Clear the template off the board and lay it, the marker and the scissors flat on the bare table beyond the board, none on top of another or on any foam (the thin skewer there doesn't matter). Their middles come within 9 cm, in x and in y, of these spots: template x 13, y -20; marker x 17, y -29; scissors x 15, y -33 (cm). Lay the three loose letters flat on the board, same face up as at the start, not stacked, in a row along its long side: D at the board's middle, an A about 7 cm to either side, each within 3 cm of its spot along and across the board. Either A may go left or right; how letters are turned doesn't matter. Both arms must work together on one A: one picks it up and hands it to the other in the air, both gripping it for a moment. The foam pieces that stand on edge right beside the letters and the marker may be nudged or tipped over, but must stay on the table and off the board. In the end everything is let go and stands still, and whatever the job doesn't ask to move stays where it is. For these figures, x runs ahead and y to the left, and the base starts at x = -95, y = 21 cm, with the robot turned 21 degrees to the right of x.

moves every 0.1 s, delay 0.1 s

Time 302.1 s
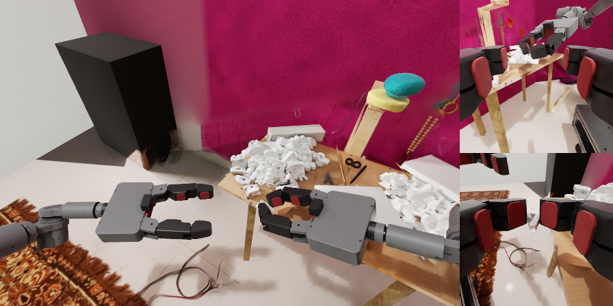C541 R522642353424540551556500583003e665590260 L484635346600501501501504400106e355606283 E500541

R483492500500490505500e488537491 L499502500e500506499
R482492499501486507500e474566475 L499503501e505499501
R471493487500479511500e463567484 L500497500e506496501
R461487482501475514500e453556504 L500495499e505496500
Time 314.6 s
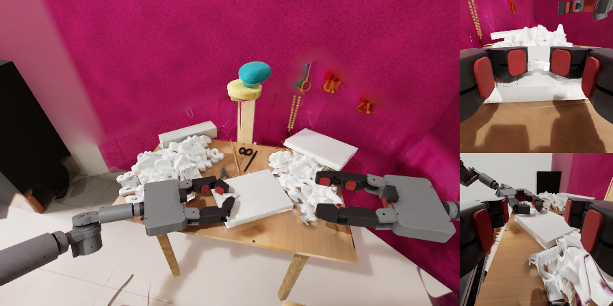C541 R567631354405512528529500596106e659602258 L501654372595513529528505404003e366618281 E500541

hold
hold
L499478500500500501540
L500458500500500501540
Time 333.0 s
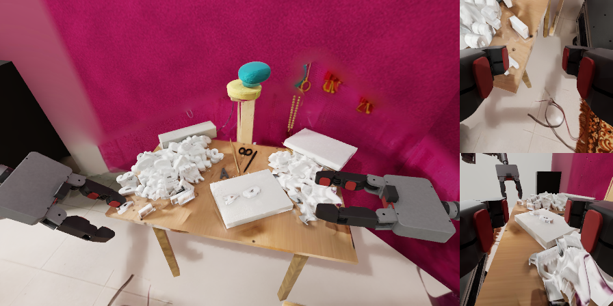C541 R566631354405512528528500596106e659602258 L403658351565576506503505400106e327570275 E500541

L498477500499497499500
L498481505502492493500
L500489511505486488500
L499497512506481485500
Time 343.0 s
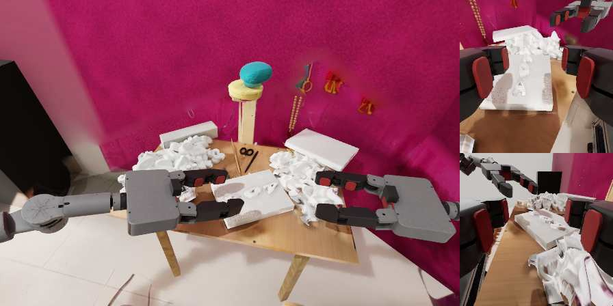C541 R566630353405512527528500596106e659601258 L498632357589530536536504407106e343597279 E500541

hold
hold
hold
hold
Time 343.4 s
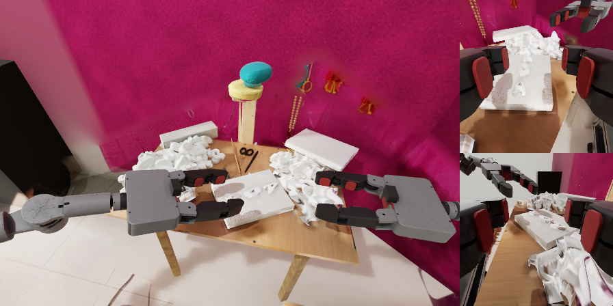C541 R566630353405512527528500596106e659601258 L498632357589530536536504407106e343597279 E500541

done
